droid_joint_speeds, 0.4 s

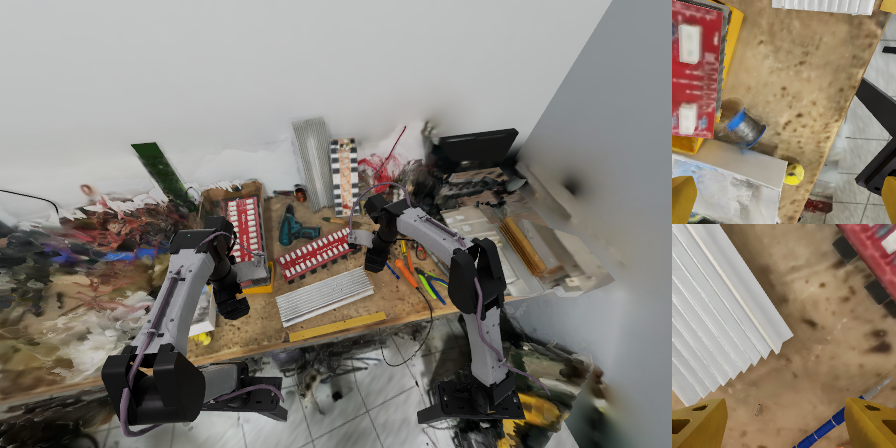R joints 31 126 108 -65 -12 -47, 371 -45 92, -1 25 -97, 98 -18 -6, 59. L joints 4 74 68 -82 1 67, 204 325 181, 3 0 -100, -89 -46 -3, 94. Camera -103 52 866, 62 2 -78, 2 -100 0

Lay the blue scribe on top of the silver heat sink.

[-0.12, 0.12, 0.15, -0.03, 0.17, 0.56, 0.55, 0.16, -0.04, -0.01, -0.01, 0.02, 0.17, 0.00]
